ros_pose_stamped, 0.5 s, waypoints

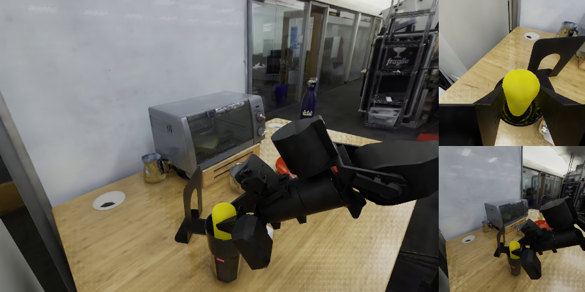R 470 290 144, 72 44 -54, 51 -86 -1, 36. Camera 246 482 423, 71 -57 -42, -64 -77 -3
pose: {position: {x: 0.4698, y: 0.2901, z: 0.1443}, orientation: {x: -0.845, y: -0.231, z: -0.463, w: 0.134}}
gripper: {position: 0.0361}

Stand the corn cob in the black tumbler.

pose: {position: {x: 0.4700, y: 0.2897, z: 0.1432}, orientation: {x: -0.845, y: -0.231, z: -0.462, w: 0.133}}
gripper: {position: 0.0783}
